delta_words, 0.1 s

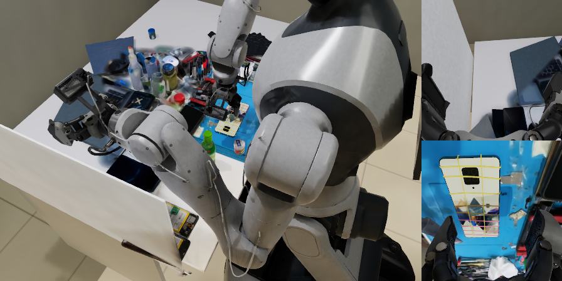R 43 809 776, -1 100 0, -91 -1 40, 90. L -308 529 504, -85 23 47, 48 0 88, 121. Camera 868, 0 78 62, 100 0 0

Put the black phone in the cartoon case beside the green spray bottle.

R left 21 up 2 near 8 tipleft 1 open 2 L right 0 tipaway 0
